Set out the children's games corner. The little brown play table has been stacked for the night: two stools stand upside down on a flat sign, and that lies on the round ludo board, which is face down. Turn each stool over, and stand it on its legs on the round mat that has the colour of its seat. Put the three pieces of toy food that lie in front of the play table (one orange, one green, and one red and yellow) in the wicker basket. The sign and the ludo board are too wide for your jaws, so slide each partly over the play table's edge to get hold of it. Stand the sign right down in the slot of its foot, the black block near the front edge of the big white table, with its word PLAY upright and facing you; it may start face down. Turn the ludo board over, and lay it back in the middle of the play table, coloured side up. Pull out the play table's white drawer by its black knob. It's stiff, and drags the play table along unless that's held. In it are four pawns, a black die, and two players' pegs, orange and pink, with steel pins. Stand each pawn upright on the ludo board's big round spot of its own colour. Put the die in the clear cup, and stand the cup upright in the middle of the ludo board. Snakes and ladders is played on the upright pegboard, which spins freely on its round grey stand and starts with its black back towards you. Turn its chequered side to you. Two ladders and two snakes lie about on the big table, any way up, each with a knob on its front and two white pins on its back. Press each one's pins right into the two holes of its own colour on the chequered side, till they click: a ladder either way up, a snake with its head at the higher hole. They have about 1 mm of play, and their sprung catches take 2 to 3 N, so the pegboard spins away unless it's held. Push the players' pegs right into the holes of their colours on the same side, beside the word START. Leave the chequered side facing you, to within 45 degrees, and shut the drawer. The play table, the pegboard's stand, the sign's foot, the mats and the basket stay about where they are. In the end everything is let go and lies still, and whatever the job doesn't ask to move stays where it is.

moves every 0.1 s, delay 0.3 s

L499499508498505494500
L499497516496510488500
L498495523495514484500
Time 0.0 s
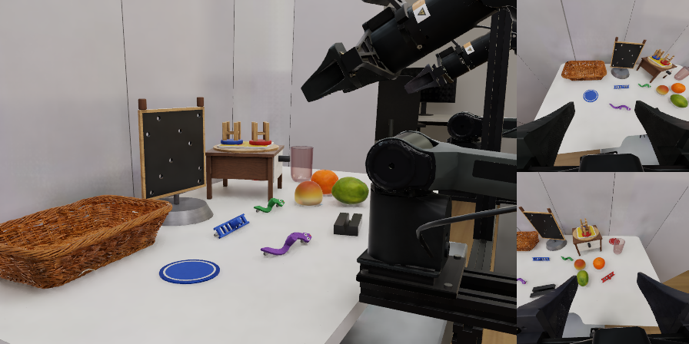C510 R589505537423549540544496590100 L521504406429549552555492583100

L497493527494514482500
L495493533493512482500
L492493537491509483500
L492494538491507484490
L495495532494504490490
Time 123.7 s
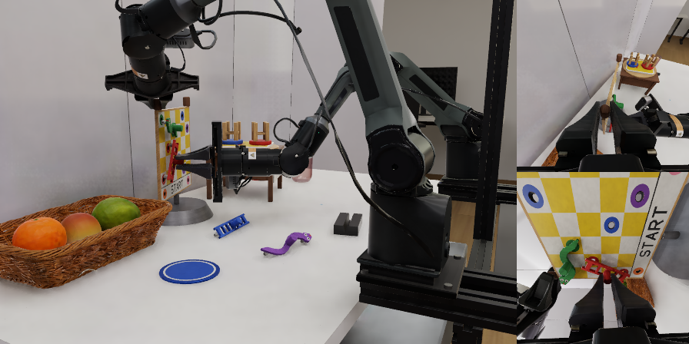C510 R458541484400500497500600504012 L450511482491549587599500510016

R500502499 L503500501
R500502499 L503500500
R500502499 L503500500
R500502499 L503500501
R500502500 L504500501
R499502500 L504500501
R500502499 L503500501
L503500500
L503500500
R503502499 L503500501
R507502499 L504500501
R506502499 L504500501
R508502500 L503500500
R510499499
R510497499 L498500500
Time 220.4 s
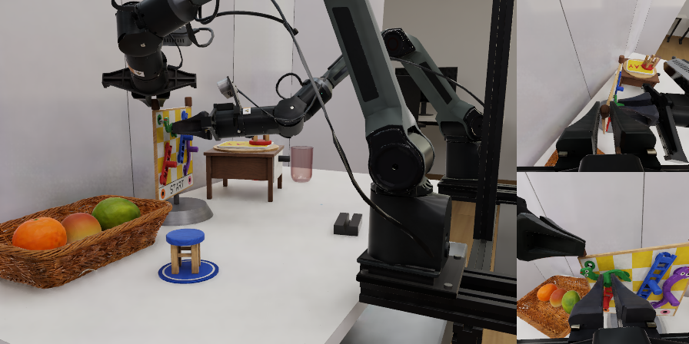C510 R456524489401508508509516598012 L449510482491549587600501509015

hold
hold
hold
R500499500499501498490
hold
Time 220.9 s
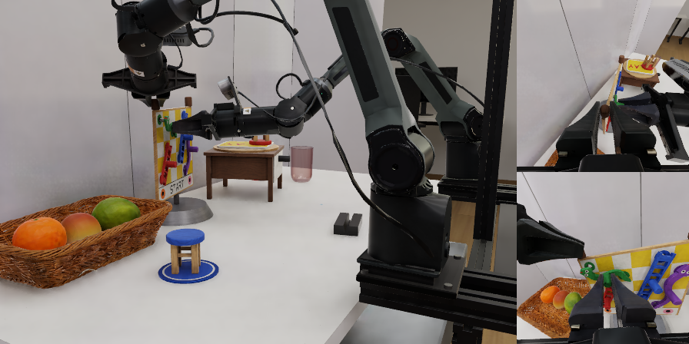C510 R456524489401508507509520598012 L449510482491549587600501509015

R500499499499502497490
R499499499499503497490
R499499499499504497490
R499499499499504498490
R499499499499504498490
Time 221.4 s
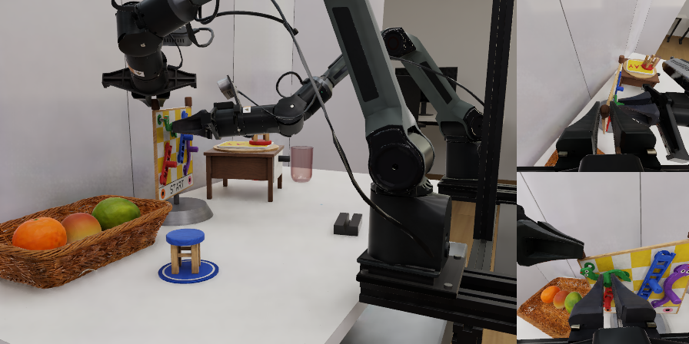C510 R456524489401509508510520597012 L449510482491549587600501509015

R499499499499504498490
R498500499500504498490
R498499499500503498490
hold
hold
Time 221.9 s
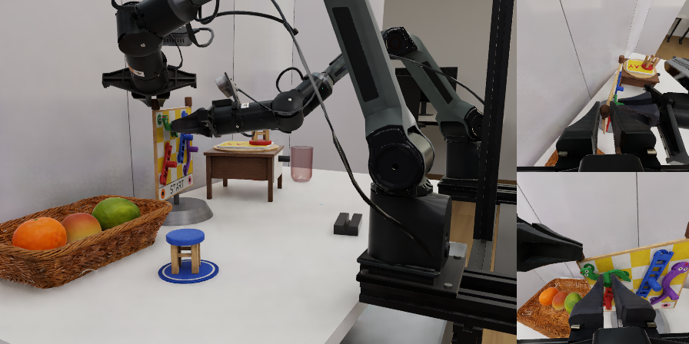C510 R456523489402513513515522596012 L449510482491549587600501509015

hold
hold
hold
hold
hold
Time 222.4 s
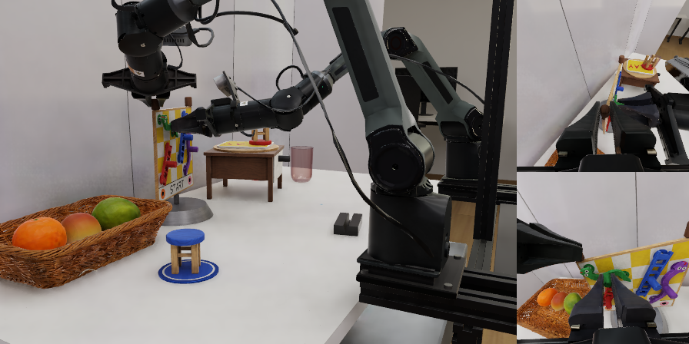C510 R456523489402515514517521596012 L449510482491549587600501509015

hold
hold
R498500500500502499490
R496500500500503498490
R495500500501504497490
R495500500501504496490
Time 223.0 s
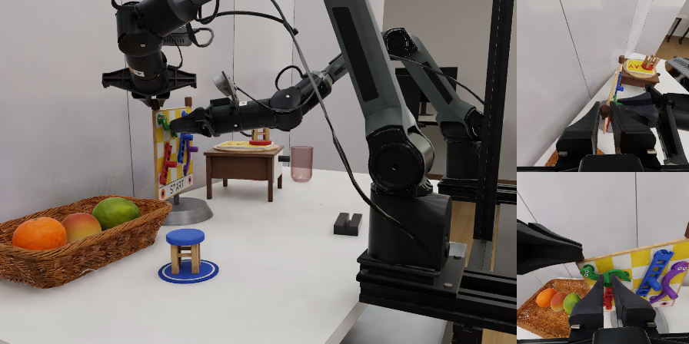C510 R455523489402515515518521596012 L449510482491549587600501509015

R496500500501503497490
R497500500
R497500500
R498500501 L502500499
R498500500 L502500499
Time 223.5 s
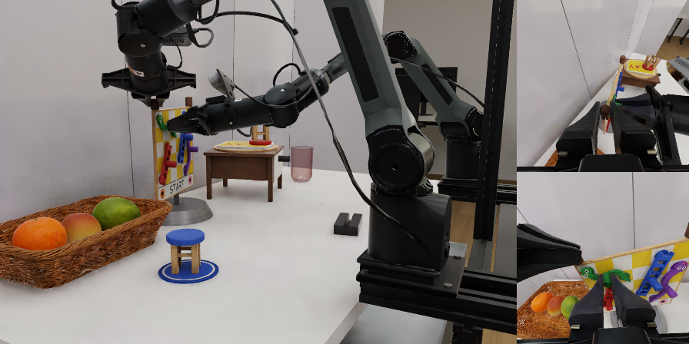C510 R454523489404518521525521595012 L449510482491549587599501510015

R498500500 L502500499
R498500500
R498500500
R498500500
R498500500
R498500500
R498500500
R498500500
R498500500502499500515 L501500500500500500526
R498500500501499500515 L501500500500500500525
R498500501501499500511 L500500500500500500519
R500505501 L494496500
R500506502 L493495500500497502500
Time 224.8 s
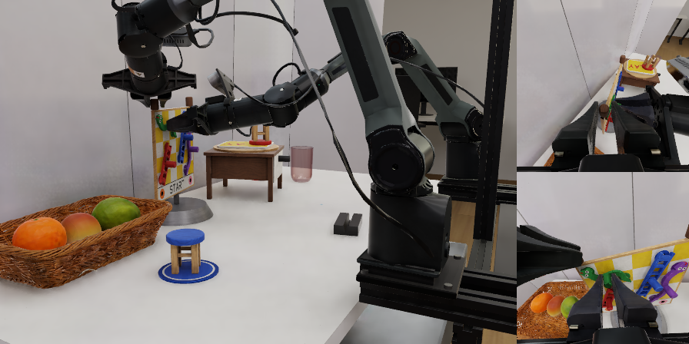C510 R454523489404518521525521595019 L450511482493549587600500509029

R500506502 L493495500500498502500
R501506502 L493495500500498502500
R501505501 L495496501
R501504501 L497498500
R513501500
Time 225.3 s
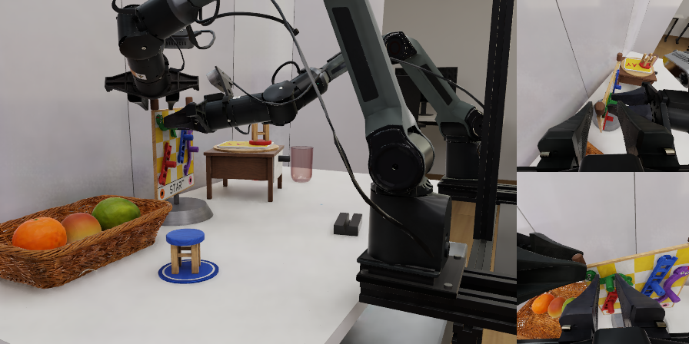C510 R453522489404517520524521595025 L450512481493550587600500508039

R526497498500499499500
R534487505500498499515 L501491492
R536473511499496500515 L502483484
R525472511498497501507 L503483486
R521473517498497500500 L507484490
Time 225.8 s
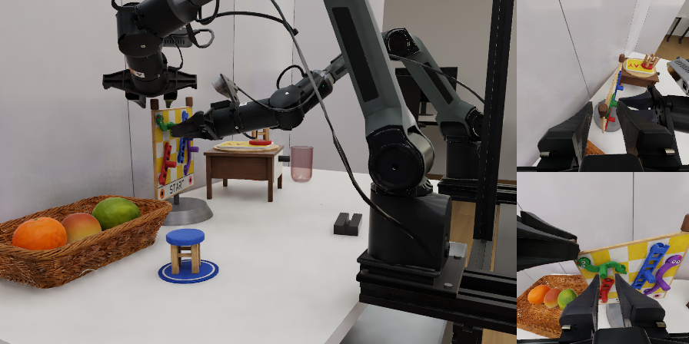C510 R458526489404522519523517596029 L449511481492549587600500509039

R521476523498496498500 L510487495
R524475527498495497500 L512487497
R526474529498495497500 L517491505499501499500
R528474529499496497500 L521496512498500498500
R529476528499496497500 L524499519498500498500
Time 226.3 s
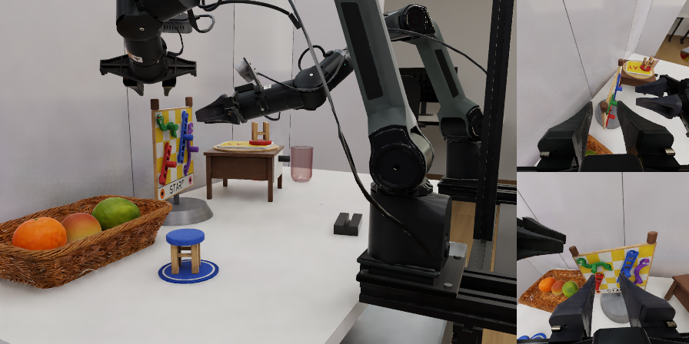C510 R470518495404525514518517597039 L450504478490549587599502510039

R521482518499497498500 L518500515
R522483518499497498500 L518503519498500499523
R526484520499497497500 L521505524498499499523
R531482525499497497500 L525507531497499499512
R523484519 L520506524
